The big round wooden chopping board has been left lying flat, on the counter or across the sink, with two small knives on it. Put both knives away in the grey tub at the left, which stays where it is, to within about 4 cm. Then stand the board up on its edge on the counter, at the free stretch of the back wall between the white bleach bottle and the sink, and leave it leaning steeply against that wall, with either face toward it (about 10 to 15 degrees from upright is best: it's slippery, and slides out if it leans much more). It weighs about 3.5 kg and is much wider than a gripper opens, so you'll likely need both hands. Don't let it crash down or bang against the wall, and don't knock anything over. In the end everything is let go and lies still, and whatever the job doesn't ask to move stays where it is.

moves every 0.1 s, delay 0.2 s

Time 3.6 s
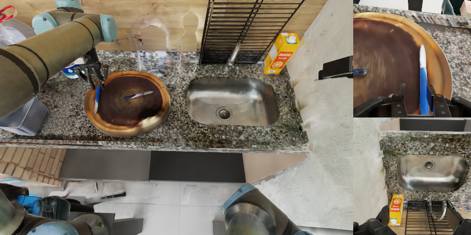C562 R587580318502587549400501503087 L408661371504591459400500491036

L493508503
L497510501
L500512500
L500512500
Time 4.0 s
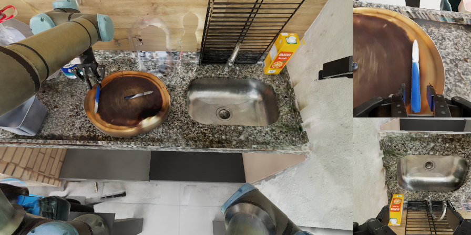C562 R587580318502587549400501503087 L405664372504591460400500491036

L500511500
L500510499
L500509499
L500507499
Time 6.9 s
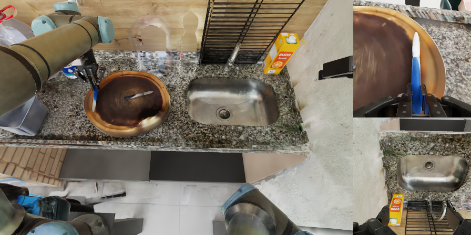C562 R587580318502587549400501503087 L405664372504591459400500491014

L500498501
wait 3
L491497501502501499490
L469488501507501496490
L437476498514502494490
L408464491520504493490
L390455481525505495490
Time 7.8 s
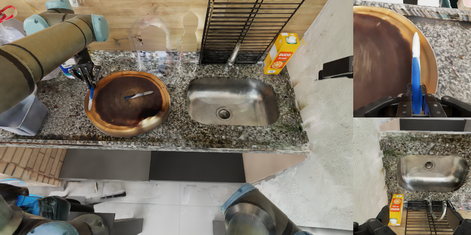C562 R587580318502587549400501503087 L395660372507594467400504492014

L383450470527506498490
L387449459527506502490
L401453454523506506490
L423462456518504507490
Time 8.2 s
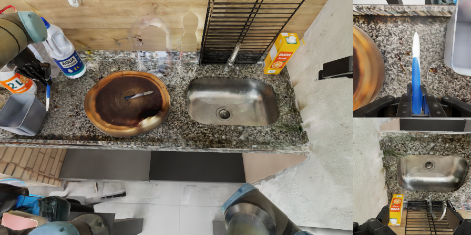C562 R587580318502587549400501503087 L354642362508600499400508502014

L452476469511503506490
L479490485505501503490
L496498497
hold
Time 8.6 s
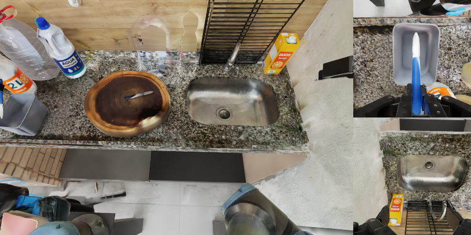C562 R587580318502587549400501503087 L333631350501599516400500507014

hold
hold
L499507500
L497513500
L496518500
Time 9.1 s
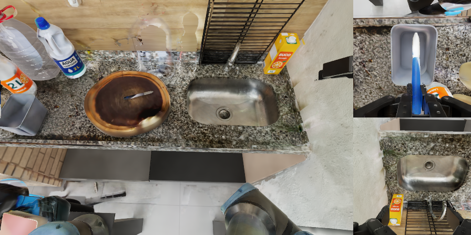C562 R587580318502587549400501503087 L333632350501599516400500507014

L496518500
L496517500
L495517500
L496517500
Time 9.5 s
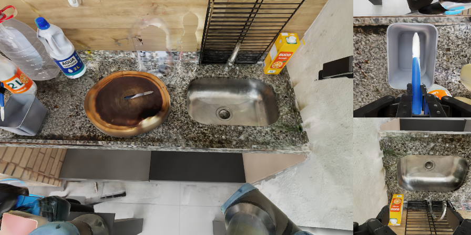C562 R587580318502587549400501503087 L331637350501599516400500506014

L497513500
L499513500
L499515500
L500519500
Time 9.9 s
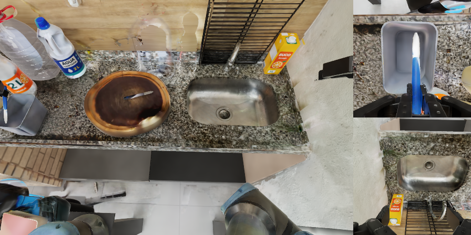C562 R587580318502587549400501503087 L330642350501599516400500506014

L500518500
L500518499
L499518499
L499518499
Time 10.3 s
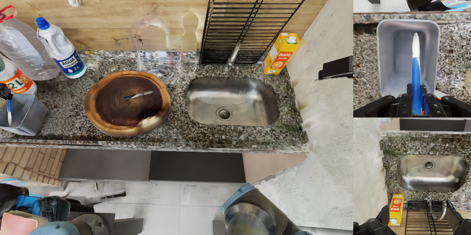C562 R587580318502587549400501503087 L330648350501599516400500506014

L500513500
L500513500
L500515500
L500519500
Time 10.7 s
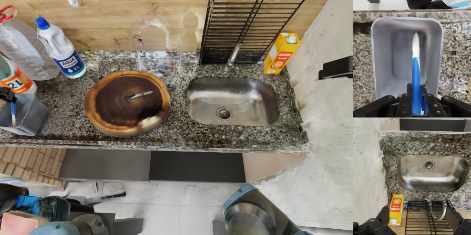C562 R587580318502587549400501503087 L330653350501599516400500506014

L501519499
L501518499
L501518499
L500518500
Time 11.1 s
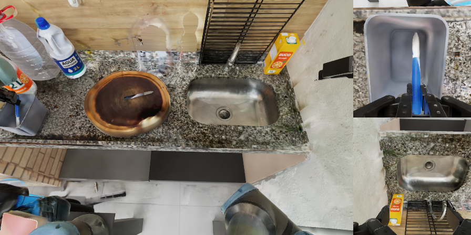C562 R587580318502587549400501503087 L330659350501599516400500506014

L500513500
L500507500
L501502500
L501502499500500499514
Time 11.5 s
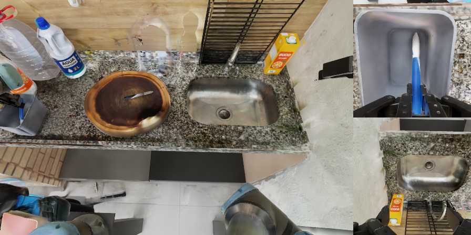C562 R587580318502587549400501503087 L330663350501599516400500506014

L501502499500500499508
L500502499500500500508
hold
hold
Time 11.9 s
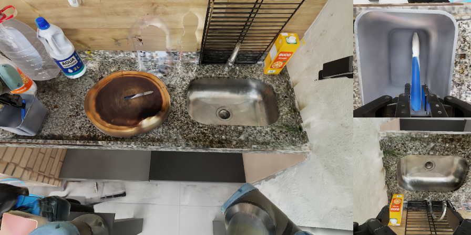C562 R587580318502587549400501503087 L330664350501599516400500506024

hold
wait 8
L500494500
L501488500
L501482501
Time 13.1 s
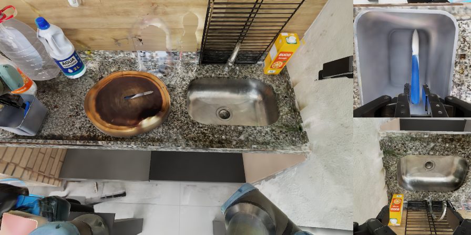C562 R587580318502587549400501503087 L330664350501599515400500506022

L501481501
L501482502
L501482501
L501487501
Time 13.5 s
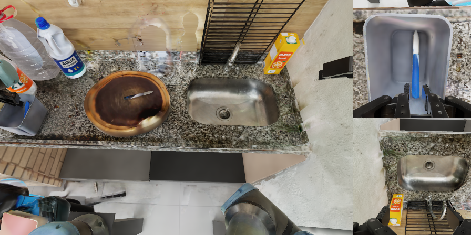C562 R587580318502587549400501503087 L330658350501599515400500506022

L503487502
L505487503
L507483503
L507483502
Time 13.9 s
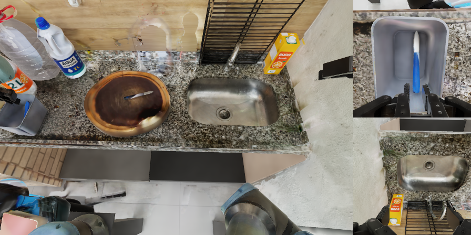C562 R587580318502587549400501503087 L331653350501599515400500506022

L507483503
L507484503
L504489502
L502494501
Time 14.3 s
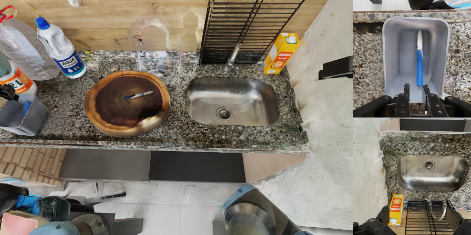C562 R587580318502587549400501503087 L334648351501599515400500506022

L500498501
L500498501
L500498501
hold
hold
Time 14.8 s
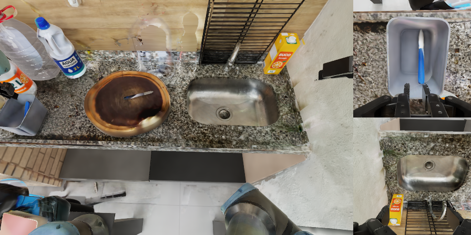C562 R587580318502587549400501503087 L334646351501599516400500506022

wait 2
L511502507500504499500
L543507522502515498500
L588513540504530496500
L632519548507543495500
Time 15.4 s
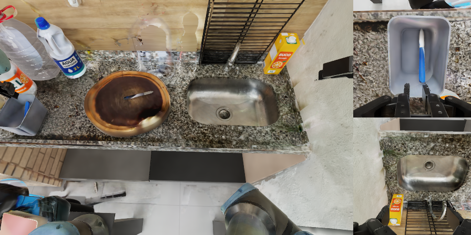C562 R587580318502587549400501503087 L339646354503599516401501512022

L595513531505530496500
L610515522506534495500
L631515513507541494500
L617514510506536495500
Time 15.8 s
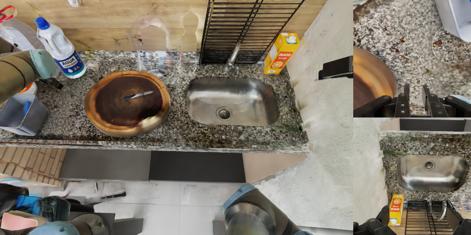C562 R587580318502587549400501503087 L376651368515597520414503551022

L609512497505534495500
L608511487505534494500
L627513478507540493500
L578508480504525495500
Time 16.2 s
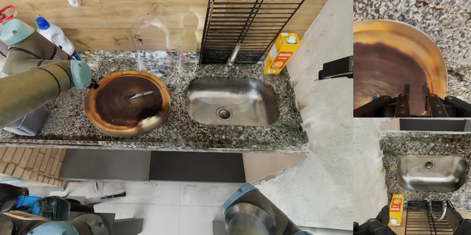C562 R587580318502587549400501503087 L424656370532593516452502587022

L534505489502511498500
L508501497500503499500
hold
hold
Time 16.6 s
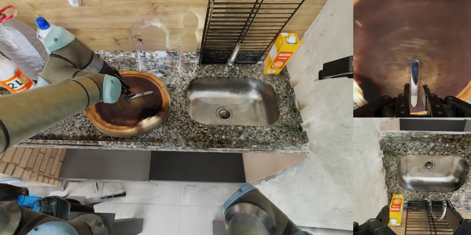C562 R587580318502587549400501503087 L443658365539591512472500596022

hold
hold
L499507500500500500514
L500513500500500500514
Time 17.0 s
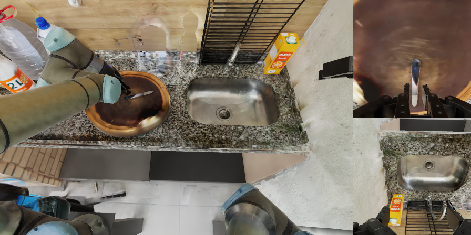C562 R587580318502587549400501503087 L443658365539591511472500596022

L500517500500500500514
L500511499
L500510499
L500510499
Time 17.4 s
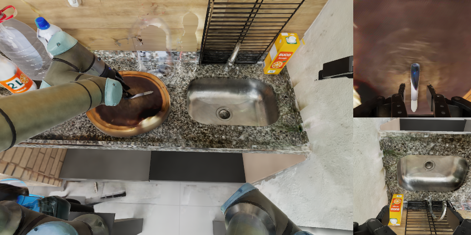C562 R587580318502587549400501503087 L443662365539591512472500596036

L501513500
L501512499
L501511499
L500509499
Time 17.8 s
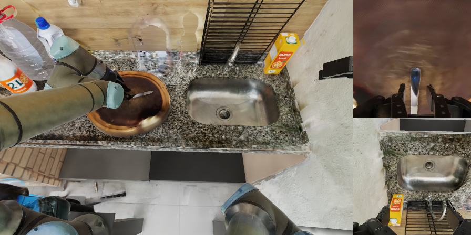C562 R587580318502587549400501503087 L443666365539591512472500596036

L500509500
L500508499
L500505499
L500502499
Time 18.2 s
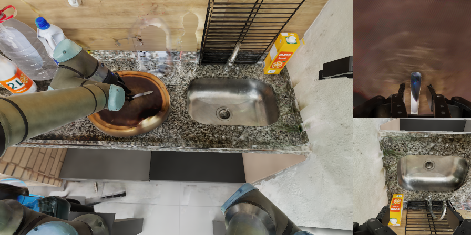C562 R587580318502587549400501503087 L443669365539591512472500596036

hold
hold
L500500499500500500463
L500500499500500500463
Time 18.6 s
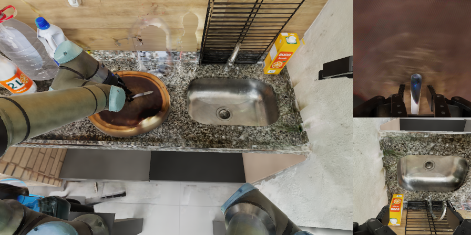C562 R587580318502587549400501503087 L443669365539591512472500596036

L500500500500500500464
L500500501500500500480
L500500500500500500485
L500500500500500500485
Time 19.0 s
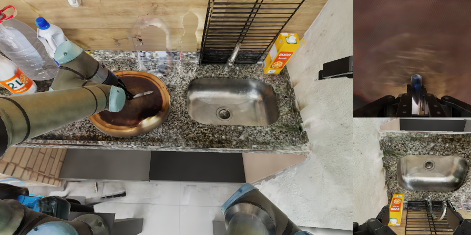C562 R587580318502587549400501503087 L443669365539591511472500596014

L500500500500500500485
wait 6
L500494500
L500488500
L500482500
L500484501
L500490501
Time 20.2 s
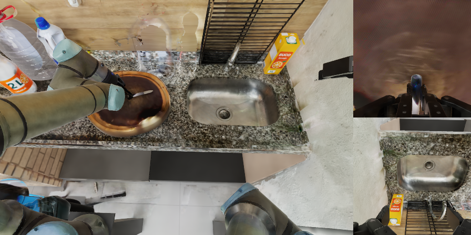C562 R587580318502587549400501503087 L443666365539591511472500596014

L500497501
hold
hold
L491498502499497501490
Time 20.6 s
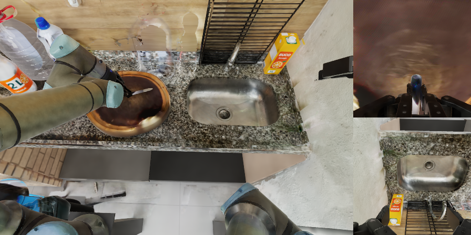C562 R587580318502587549400501503087 L443664365539591511472500596014

L466494506497490503490
L431488510493479507490
L396481509490469510490
L371473499488461512490
L355467483487457512490
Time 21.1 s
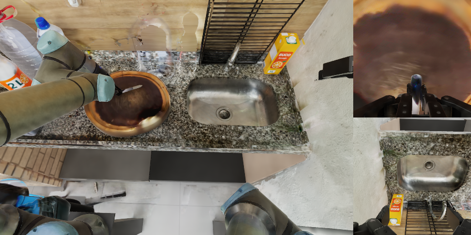C562 R587580318502587549400501503087 L422661367530595512451505587014

L351461464486455512490
L405474472491471507490
L412472462491472507490
L412470450490471508490
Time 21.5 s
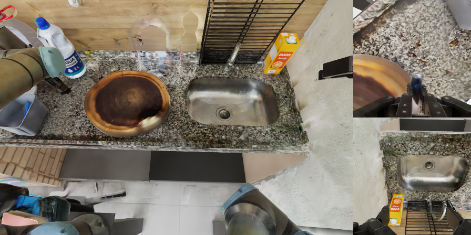C562 R587580318502587549400501503087 L372648357511599506413506550014

L392460432488463510490
L422468440490472508490
L452479459494482504490
L480490482497493502490
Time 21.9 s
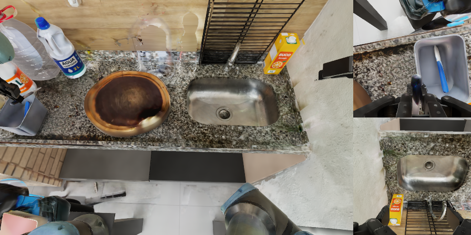C562 R587580318502587549400501503087 L342637337501600495401501514014

L495497496
hold
hold
hold
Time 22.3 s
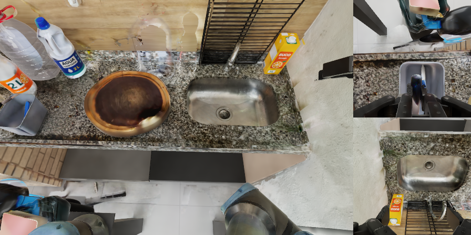C562 R587580318502587549400501503087 L337635333499600493400500508014

L498505500
L497511500
L496517500
L496518499
L496518499
L496517499
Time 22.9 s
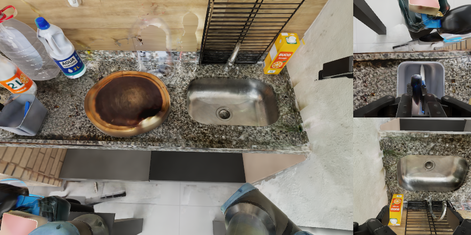C562 R587580318502587549400501503087 L335639333499600493400500508014

L496518500
L497513500
L498513499
L499514499
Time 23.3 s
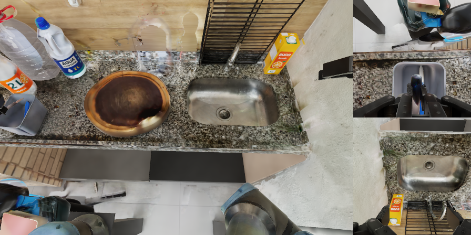C562 R587580318502587549400501503087 L334645333499600493400500508014

L499518499
L500518499
L500518499
L500518499
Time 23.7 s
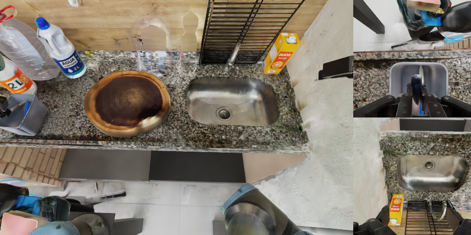C562 R587580318502587549400501503087 L334650333499600493400500508014

L499518500
L499513499
L500514499
L500515499
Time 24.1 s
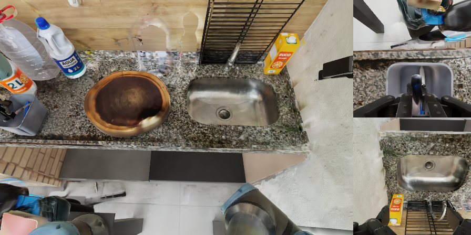C562 R587580318502587549400501503087 L334655333499600493400500508014

L500518499
L500518499
L501518499
L500518499
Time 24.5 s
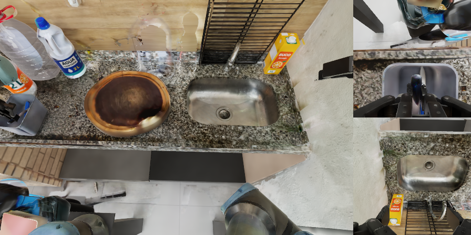C562 R587580318502587549400501503087 L334660333499600493400500508014

L500518499
L500513499
L500507499
L500502499
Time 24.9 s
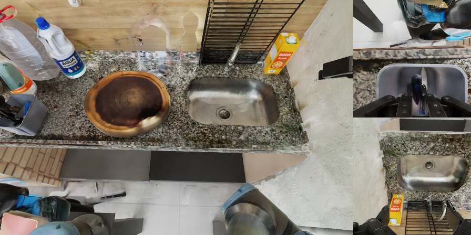C562 R587580318502587549400501503087 L334666333499600493400500508014

L500502499500500500514
L500502499500500500508
L500501499500500500508
hold
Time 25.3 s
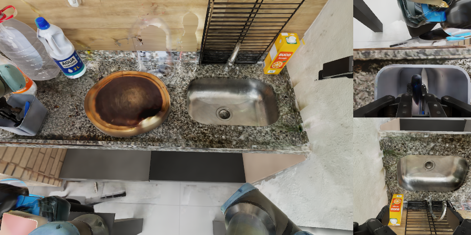C562 R587580318502587549400501503087 L334667333499600493400500508021

hold
hold
hold
hold
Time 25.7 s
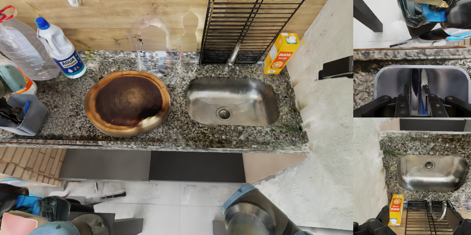C562 R587580318502587549400501503087 L334667332499600493400500508022

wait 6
L501494500
L501488500
L501483501
L501483502
L501483502
L501483502
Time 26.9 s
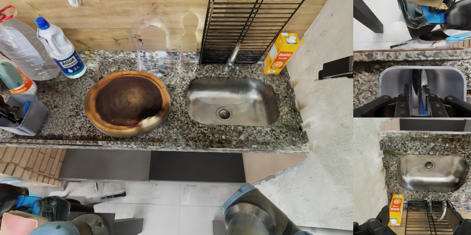C562 R587580318502587549400501503087 L334662332499600493400500508022

L501482502
L501487502
L502487502
L504487502
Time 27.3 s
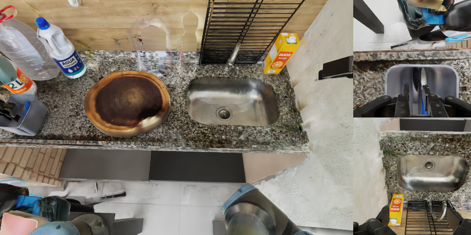C562 R587580318502587549400501503087 L334656332499600493400500508022

L506483503
L507484503
L506484504
L506484503
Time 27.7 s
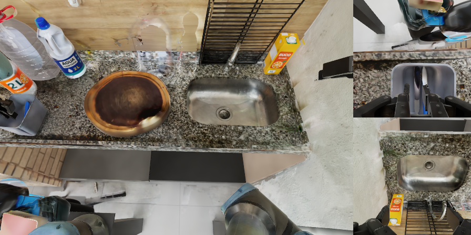C562 R587580318502587549400501503087 L336652333499600493400500508022

L506484503
L505489503
L502494503
L501499502
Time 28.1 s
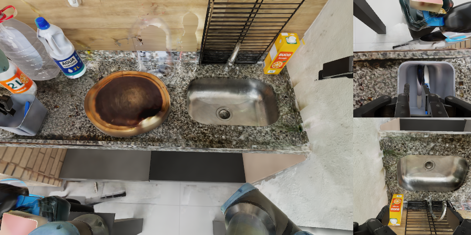C562 R587580318502587549400501503087 L338647333499600493400500508022

hold
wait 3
L501500501500498500500
L503501501500496500500
L506501502500494500500
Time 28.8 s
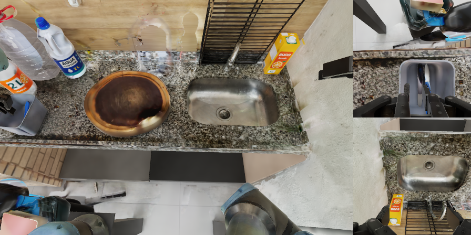C562 R587580318502587549400501503087 L338646334499600493400500507022

L508502502500493500500
L509502502501491501500
L510503502501490501500
L512504503501488501500
